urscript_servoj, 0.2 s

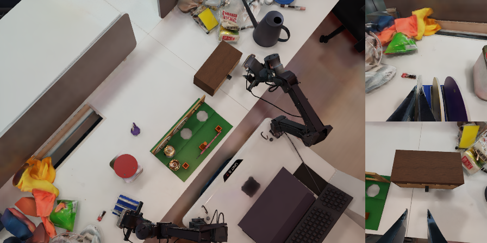R joints -20 60 64 -55 -18 -21, 281 -351 222, 64 7 -76, 11 -99 0, 28. L joints 41 72 21 29 20 10, 307 493 114, 87 32 -38, 33 -94 -4, 4. Camera 152 249 1498, 16 -18 -97, -76 -65 0
servoj([-0.3476, 1.0392, 1.1155, -0.9604, -0.3155, -0.3653]) # right
rq_move(175) # right
servoj([0.7234, 1.2616, 0.3674, 0.5133, 0.3456, 0.1792]) # left
rq_move(243) # left

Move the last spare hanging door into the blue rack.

rq_move(172) # right
servoj([0.7233, 1.2635, 0.3609, 0.5120, 0.3322, 0.1804]) # left
rq_move(255) # left
